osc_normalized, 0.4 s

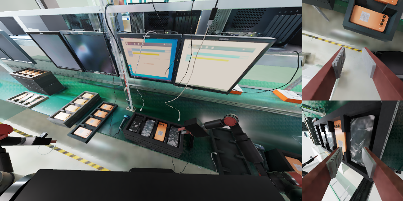R 419 -217 194, 19 62 -76, -23 -73 -64, 34. L 339 738 149, 35 1 -94, 3 -100 0, 30. Base. Head 0 41. Camera 108 -3 789, 73 2 -68, 3 -100 -1

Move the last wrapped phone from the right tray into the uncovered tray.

[-0.034, -0.012, 0.057, 0.000, 0.000, 0.000, -0.01, 0.000, 0.000, 0.000, 0.000, 0.000, 0.000, 0.14, 0.000, 0.000, 0.000, 0.000, 0.000]
